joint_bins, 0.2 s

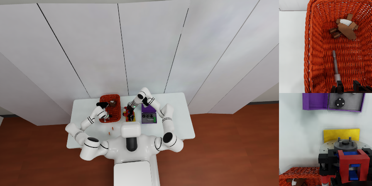R joints 68 107 -104 -68 66 91 137, 345 30 180, -3 38 -92, -100 -9 0, 54. L joints -31 -87 121 105 -42 -86 -55, 348 224 95, 28 0 -96, -1 -100 -1, 28. Camera -178 -34 1420, 50 -3 -87, -7 -100 0

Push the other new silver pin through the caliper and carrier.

128 128 128 128 128 128 128 55 132 122 131 124 139 128 117 113
